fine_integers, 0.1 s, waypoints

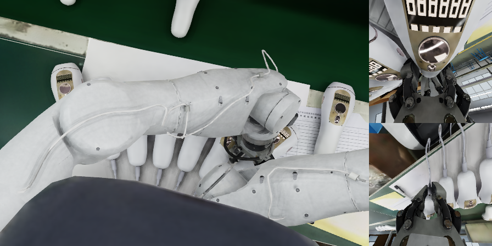R 198 -89 60, 0 -1 -100, 53 85 0, 9. L 277 -143 49, -38 -13 -91, -46 -83 31, 54. Camera 190 -10 974, 16 4 -99, 24 -97 0
19828,-8895,5964,8579,30153,-100,871,27750,-14327,4853,27569,-7758,-4985,5418

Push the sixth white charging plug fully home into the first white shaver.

20039,-9019,5885,8553,30116,1,0,27752,-14291,4828,27549,-7784,-5013,4002
